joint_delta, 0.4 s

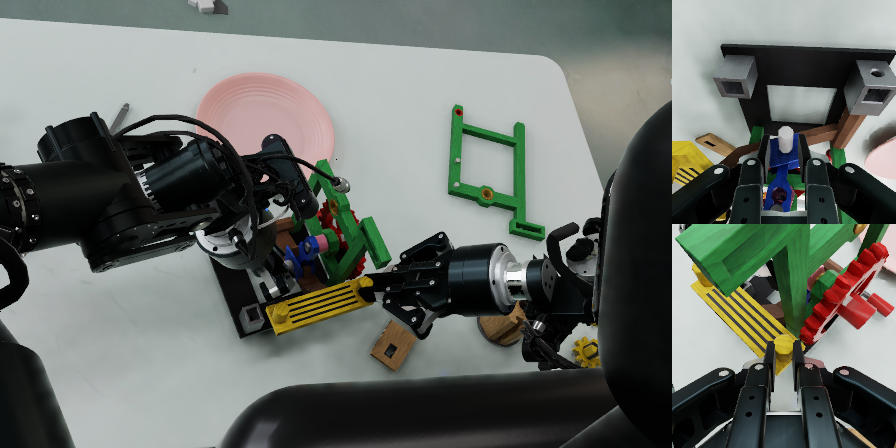R joints 59 -49 -4 114 74 -19 6, 291 -97 108, 27 59 -76, 86 -50 -8, 16. L joints -69 15 6 -76 109 -29 -16, 343 -1 62, 6 -52 -85, 97 25 -8, 28. Camera 3 203 857, 42 -30 -85, -15 -95 27

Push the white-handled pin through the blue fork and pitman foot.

R500500500500500500500485 L465574489420482472494501
